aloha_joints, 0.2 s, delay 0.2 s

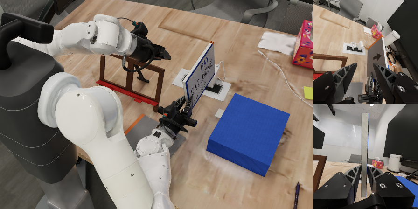R joints 57 41 -105 -115 17 -27 -41, 393 -292 179, 99 -7 16, -8 -99 10, 12. L joints 28 -83 -24 -111 -116 1 87, 410 -177 305, 64 -44 -63, -11 -86 49, 43. Camera -346 -552 1009, 59 31 -74, 47 -88 0
[0.493, -1.457, -0.422, -1.944, -2.018, 0.009, 1.525, 0.52, 0.987, 0.724, -1.834, -2.006, 0.289, -0.469, -0.723, 0.15]

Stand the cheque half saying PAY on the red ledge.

[0.493, -1.457, -0.422, -1.944, -2.018, 0.009, 1.525, 0.52, 1.167, 0.827, -1.956, -1.931, -0.091, -0.191, -0.776, 0.00]
